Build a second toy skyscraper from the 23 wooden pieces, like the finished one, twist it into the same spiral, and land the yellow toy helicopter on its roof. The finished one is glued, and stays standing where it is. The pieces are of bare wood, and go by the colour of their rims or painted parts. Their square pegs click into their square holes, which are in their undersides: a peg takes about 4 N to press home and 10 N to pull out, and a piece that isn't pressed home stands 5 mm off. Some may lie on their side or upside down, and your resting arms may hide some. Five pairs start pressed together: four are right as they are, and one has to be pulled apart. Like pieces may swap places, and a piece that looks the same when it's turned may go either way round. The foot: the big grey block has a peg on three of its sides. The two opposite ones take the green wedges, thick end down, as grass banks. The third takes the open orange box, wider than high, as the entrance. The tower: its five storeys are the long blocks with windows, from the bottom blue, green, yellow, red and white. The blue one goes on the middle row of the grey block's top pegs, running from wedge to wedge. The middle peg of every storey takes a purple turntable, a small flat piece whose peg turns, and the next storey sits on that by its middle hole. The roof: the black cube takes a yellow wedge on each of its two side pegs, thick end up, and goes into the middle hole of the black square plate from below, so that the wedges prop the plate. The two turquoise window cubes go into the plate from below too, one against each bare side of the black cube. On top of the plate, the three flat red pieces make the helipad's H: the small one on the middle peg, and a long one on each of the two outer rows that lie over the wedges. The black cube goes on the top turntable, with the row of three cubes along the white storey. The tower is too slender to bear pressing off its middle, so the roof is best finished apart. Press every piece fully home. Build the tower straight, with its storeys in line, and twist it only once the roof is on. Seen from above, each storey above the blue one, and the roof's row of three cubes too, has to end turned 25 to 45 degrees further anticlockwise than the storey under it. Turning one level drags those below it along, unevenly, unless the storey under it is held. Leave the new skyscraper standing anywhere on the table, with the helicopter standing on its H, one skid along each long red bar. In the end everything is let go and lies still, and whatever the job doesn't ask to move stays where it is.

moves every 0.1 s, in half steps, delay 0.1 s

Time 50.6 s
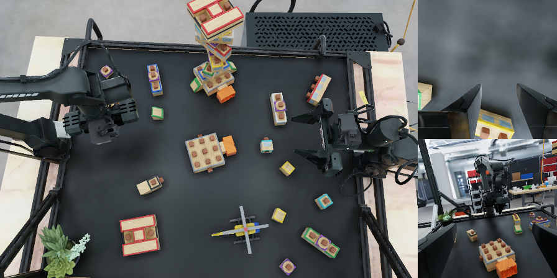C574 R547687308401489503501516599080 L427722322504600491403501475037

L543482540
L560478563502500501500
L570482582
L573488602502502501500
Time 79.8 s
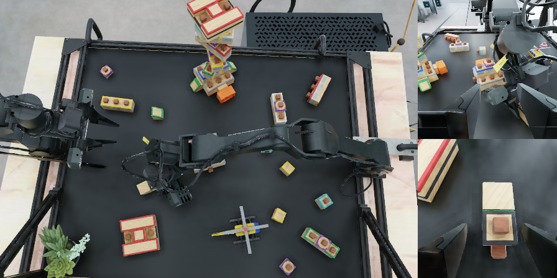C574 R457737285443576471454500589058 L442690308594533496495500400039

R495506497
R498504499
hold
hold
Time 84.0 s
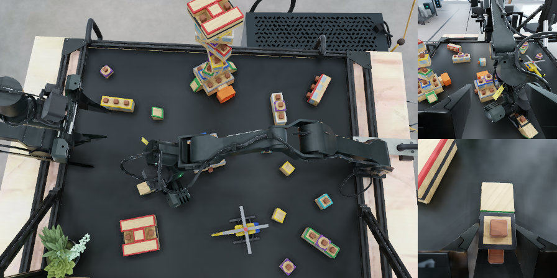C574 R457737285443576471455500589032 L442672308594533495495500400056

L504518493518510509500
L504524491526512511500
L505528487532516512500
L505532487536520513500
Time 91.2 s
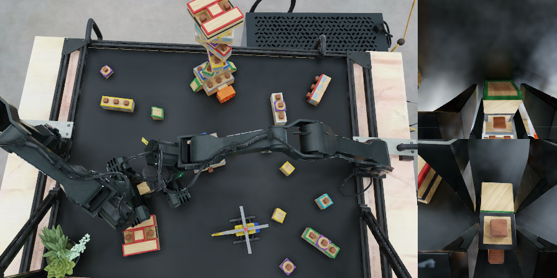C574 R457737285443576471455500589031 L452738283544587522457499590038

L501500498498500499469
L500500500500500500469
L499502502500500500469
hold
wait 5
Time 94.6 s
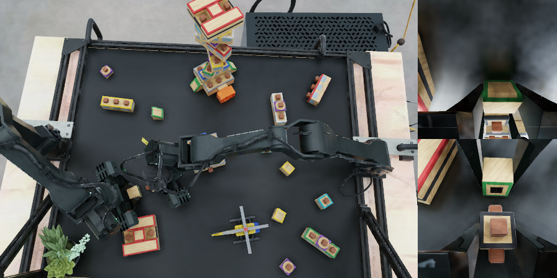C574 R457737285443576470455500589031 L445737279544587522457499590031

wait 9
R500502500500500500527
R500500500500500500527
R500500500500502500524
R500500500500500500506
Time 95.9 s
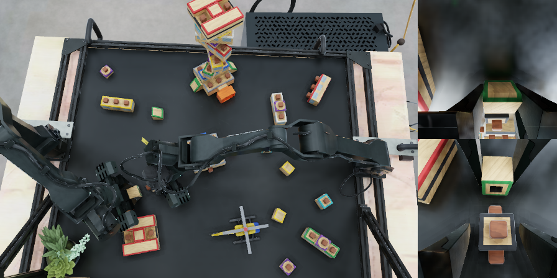C574 R457737285443576471455500589054 L445737279545587522457499590031

hold
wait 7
R504496501
R507492506
R507494504
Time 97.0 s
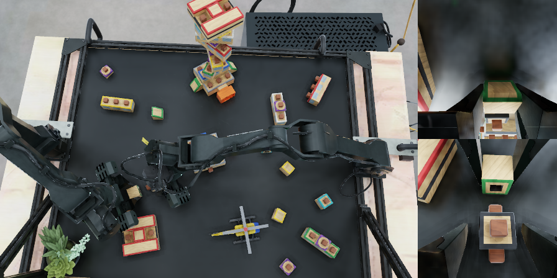C574 R457737285443577471455500589057 L445737279545587522457499590031

R501496502
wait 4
R502498499
R503484503
R509472504499502502500
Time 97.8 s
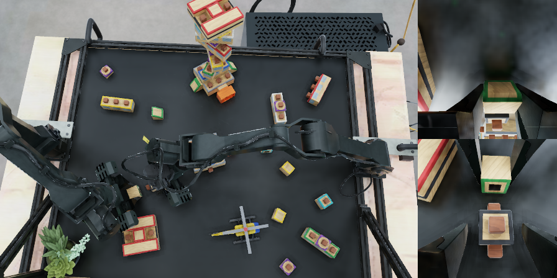C574 R458736286443577471455500589057 L445737279545587522457499590031

R515456506499506504500
R521442507500506506500
R528430513500508506500
R536424513500508506500
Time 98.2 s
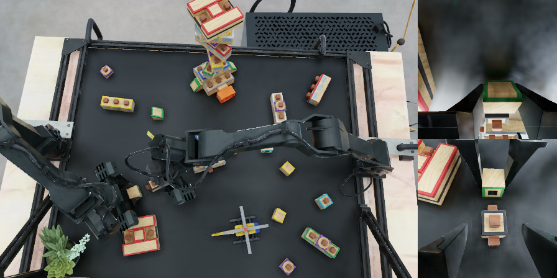C574 R461727287440575472457499590057 L445737279545587522457499590031

R544416515498508508500
R554414516498510508500
R564410517500510508500
R572412517500510508500
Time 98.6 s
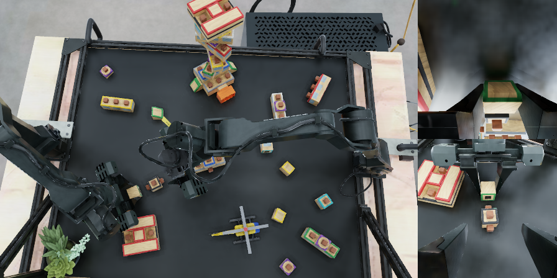C574 R470709290434571476463497593057 L445737279545587522457499590031

R580412517499512510500
R588418519497514512500
R594424518497512512500
R600434520497512512500
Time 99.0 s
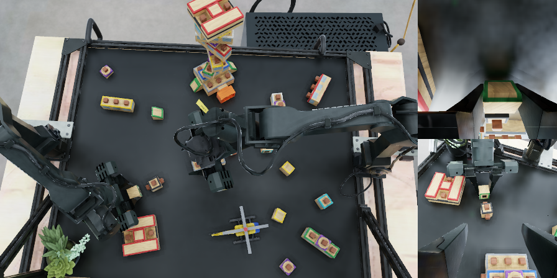C574 R486691293427566481471495596057 L445737279545587522457499590031

R607442519499514512500
R609454518499514512500
R607464518496514514500
R608476516496512514500
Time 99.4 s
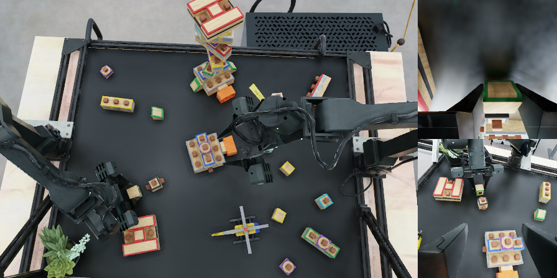C574 R507680297420559487480494598057 L445737279545587522457499590031

R603490517496514514500
R599500515497512512500
R593510514495512511500
R586514512495512513500
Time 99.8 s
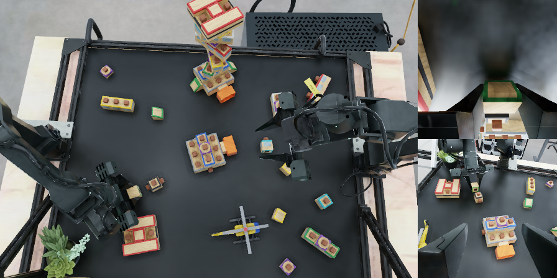C574 R527678300414551493489495599057 L445737279545587522457499590031

R576524509495512511500
R567530511497510512500
R559532511497510512500
R549534509496510509500
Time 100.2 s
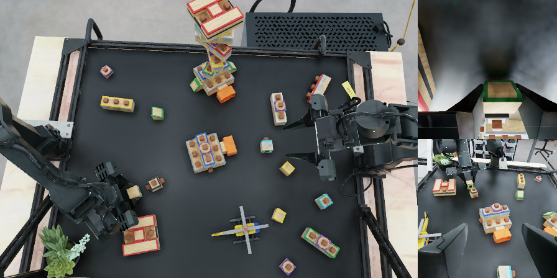C574 R542682302410544499497497600057 L445737279545587522457499590031

R540532506496508509500
R533532509498506508500
R527530509498506508500
R521526506497506505500
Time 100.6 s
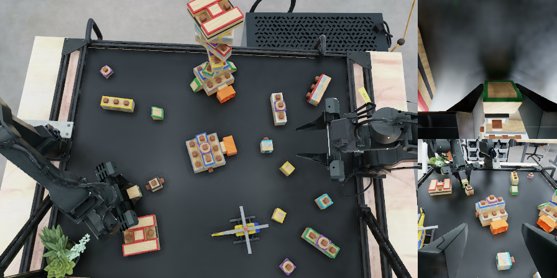C574 R550688304407538503503500600057 L445737279545587522457499590031

R515522504497504505500
R511512505498504506500
R506510502
hold
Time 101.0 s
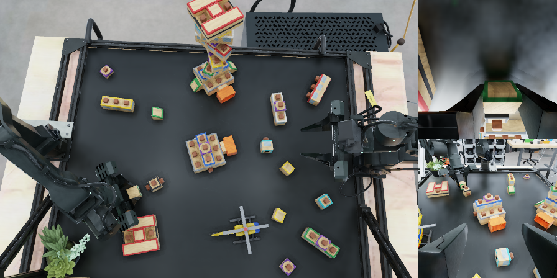C574 R553691305406533505505501600057 L445737279545587522457499590031

hold
hold
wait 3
L500488500
L500476500
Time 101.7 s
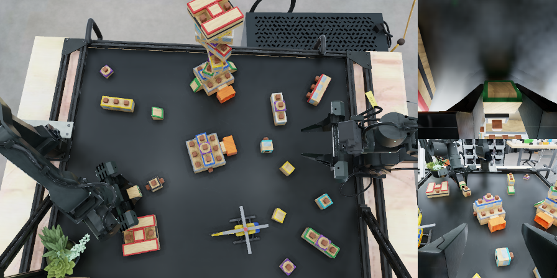C574 R553691305406533505506501600057 L445737279545587522457500590031

L500470500
L499482502
L500494500
hold
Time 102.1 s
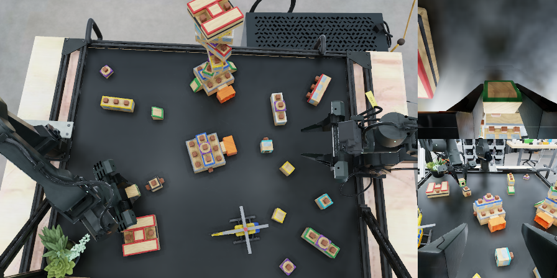C574 R553691305406533505506501600057 L445733279545587522457499590031

hold
L498500506499498504490
L496498515496492514490
L492496531492484525490
L485488544485476535490
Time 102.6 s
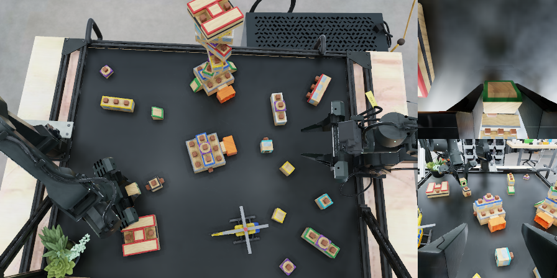C574 R553691305406533505506501600057 L445732281539589522453499588031

L475480549478472544490
L467470549471466546490
L460458543466462545490
L458450533462460542490
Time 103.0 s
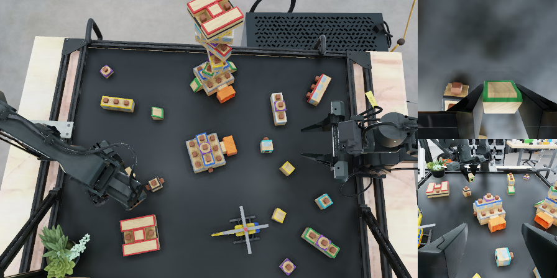C574 R553691305406533505506501600057 L439728291507599512435495576031

L461444523462462536490
L467444516464466528490
L477452509470474519490
L484470504482484512490
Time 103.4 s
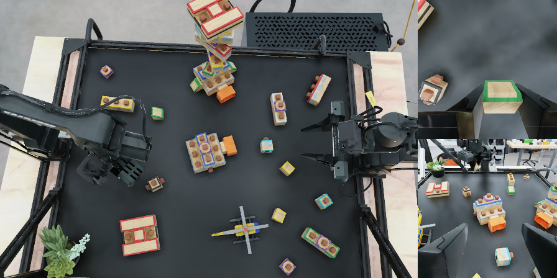C574 R553691305406533505506501600057 L432717295484598486419495558031

L494488500493494504490
hold
hold
hold
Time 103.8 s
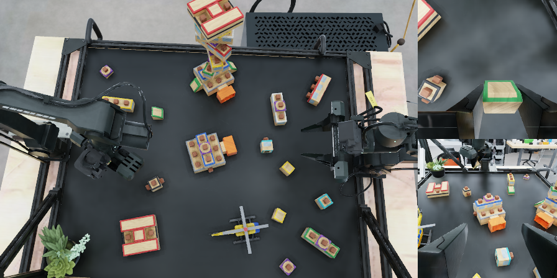C574 R553691305406533505506501600057 L431714296482596479416496554031

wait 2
L502504501498496501490
L504520501488488505490
L506538502476476512490
L507550504465464516490
L511556507455454515490
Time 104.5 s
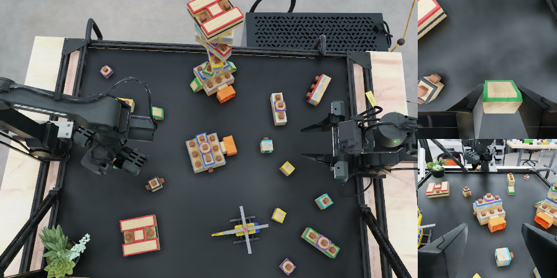C574 R553691305406533505506501600057 L432719296480592467411496544031

L514556510449448512490
L513550512446444509490
L512540516447442505490
L514528518451444500490
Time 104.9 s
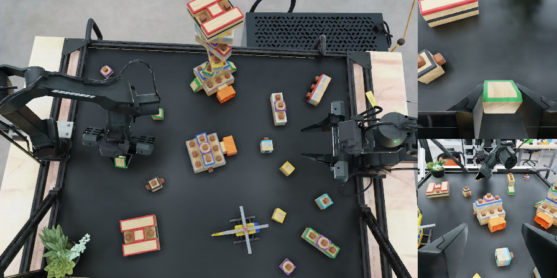C574 R553691305406533505506501600057 L434730298493573432400499509031

L511520520460450496490
L510512517470462494490
L506506510482476497490
L503502503492490498490
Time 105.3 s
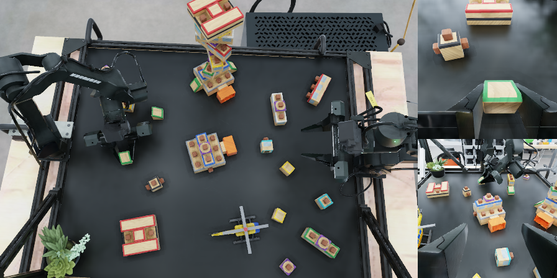C574 R553691305406533505506501600057 L437733301519553418403500478031

hold
hold
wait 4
L500504500
L498508499
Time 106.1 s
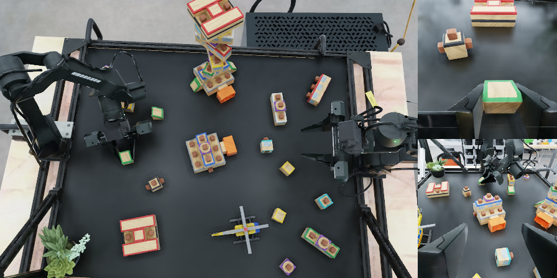C574 R553691305406533505506501600057 L437733301521552417403500475031

L498510499
L500510500
L500510500501500502490
L500508500
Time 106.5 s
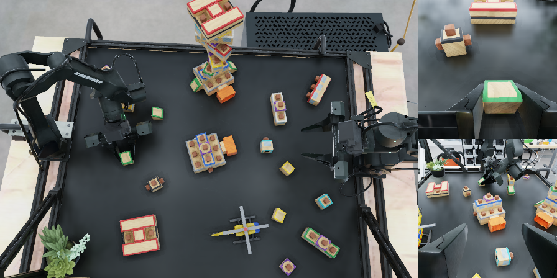C574 R553692305406533505506501600057 L437735301521552417403500475031

L499508498
L499510498
L500510500
L500506500
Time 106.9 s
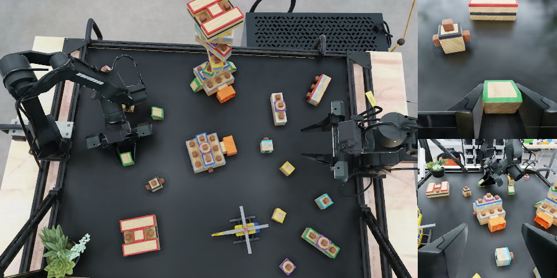C574 R553692305406533505506501600057 L437737301521552417403500475031

hold
hold
hold
L500500500500500500527
L500500500498500499527
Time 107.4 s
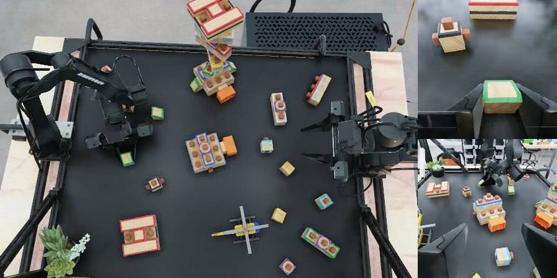C574 R553692305406533505506501600057 L437737301521552417403500475032

L500502500500500500524
L499500502500500500506
hold
hold
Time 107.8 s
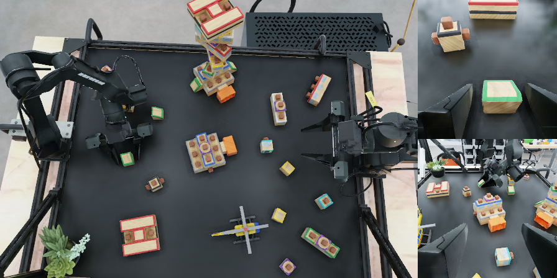C574 R553692305406533505506501600057 L437738301521552417403499475056

hold
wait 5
L500488500
L500476500
L500470500
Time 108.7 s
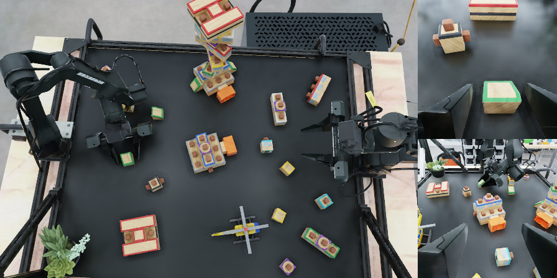C574 R553692305406533505506501600057 L437736301521552417403499475056

L498470499
L500476500
L500476500
L500474500
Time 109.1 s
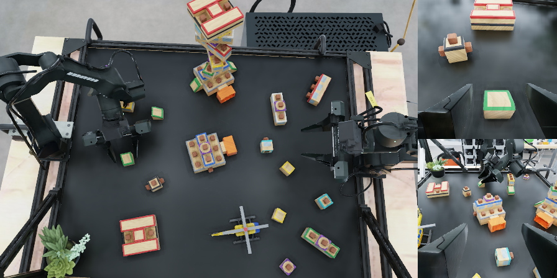C574 R553692305406533505506501600057 L437731301521552417403499475056

L500470500
L500470500
L500476500
L500488500
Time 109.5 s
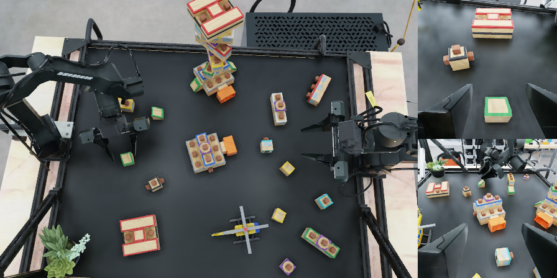C574 R553692305406533505506501600057 L437725301521552417403499475056

hold
hold
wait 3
L497500497506502502500
L495500497515504500500
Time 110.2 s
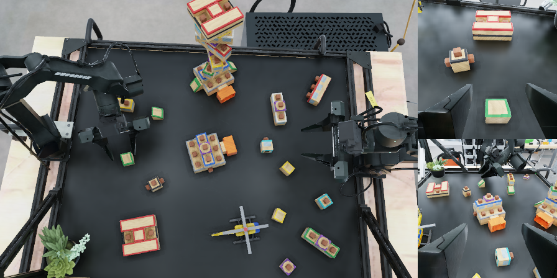C574 R553692305406533505506501600057 L437724301521552417403500476056

L490502497525504500500
L490502497529502499500
L492500500536500497500
L497496503539496492500
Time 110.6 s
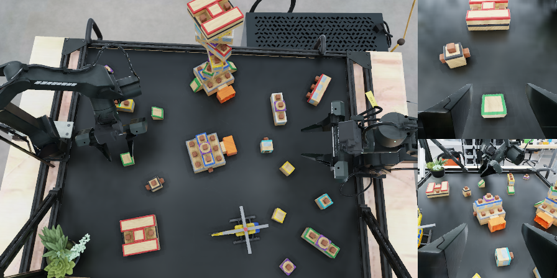C574 R553692305406533505506501600057 L435724301519566427402505478056

L502494509542492488500
L506488510541486484500
L513478514539480477500
L516468517535476470500
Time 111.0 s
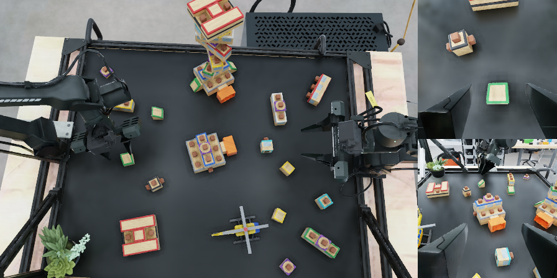C574 R553692305406533505506501600057 L435722302530581450405520475056

L521458516530472464500
L521450516523468460500
L521442514514466456500
L518434511504466453500
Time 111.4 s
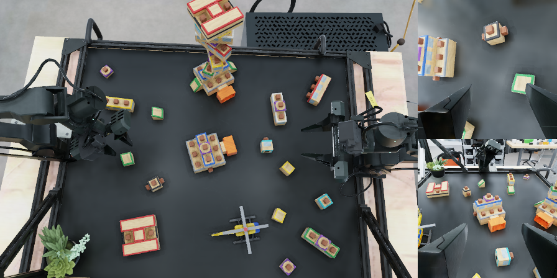C574 R553692305406533505506501600057 L440714306558577475420549465056

L512432509498468454500
L508432510493472455500
L502436507488476458500
L498444506485480461500
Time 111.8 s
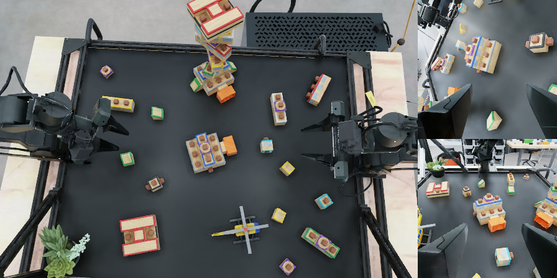C574 R553692305406533505506501600057 L442700307583554489448569450056

L497452505486484467500
L497466505489488479500
L497480503493494488500
L498492501497498495500
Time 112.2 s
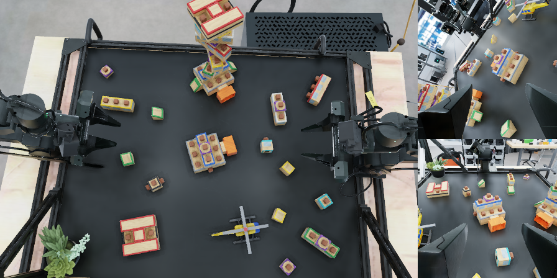C574 R553692305406533505506501600057 L442691308594535495469574440056

hold
hold
hold
hold
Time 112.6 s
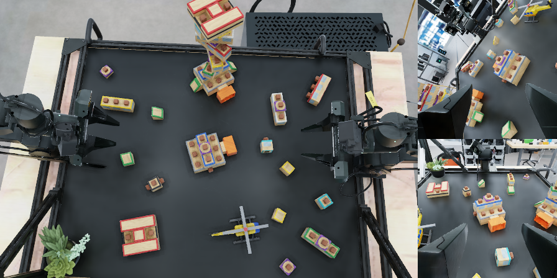C574 R553692305406533505506501600057 L442690308594533495471574439056

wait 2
R500488500
R500476500
R500468500
R500470500
R500472500
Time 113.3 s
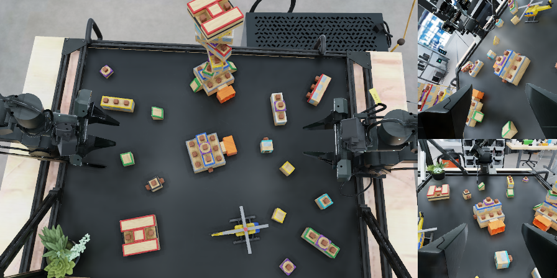C574 R553687304406533505506501600057 L442690308594533495471574439056

R499470502
R500470500
R500470500
R499470502
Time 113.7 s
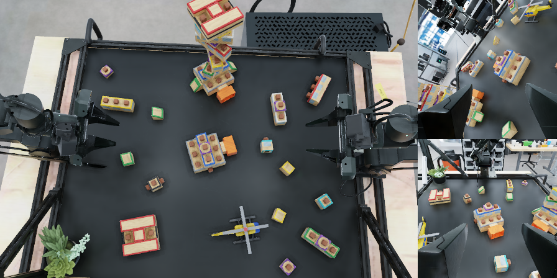C574 R553681304406533505506501600057 L442690308594533495471574439056

R500470500
R502468501
R500470500
R499484502
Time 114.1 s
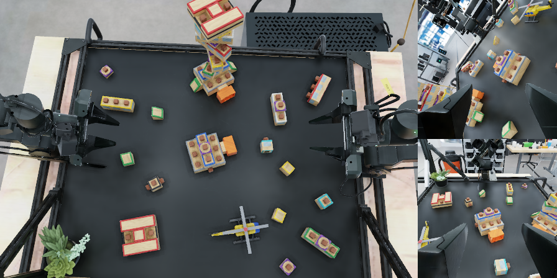C574 R554675304406533505506501600057 L442690308594533495471574439056

hold
hold
hold
hold
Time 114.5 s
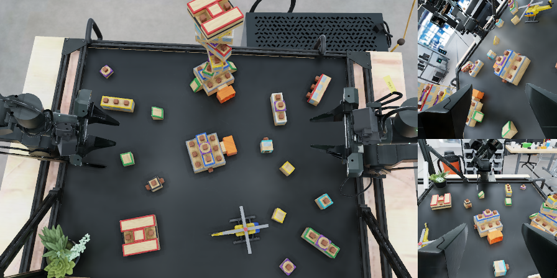C574 R554674305406533505506501600057 L442690308594533495471574439056

R500498500499500498500
R496492501493502496500
R493484502487506493500
R487476501480508491500
R481470501472510487500
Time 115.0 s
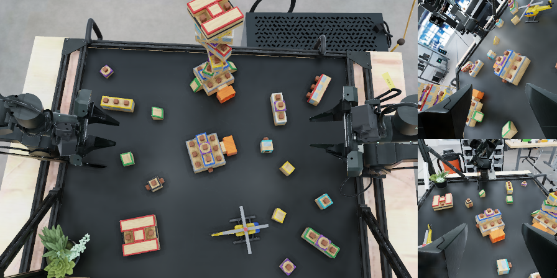C574 R553671305407537505508507599057 L442690308594533495471574439056

R476468504467514483500
R470464505463516482500
R462466504460520479500
R453468506459524477500
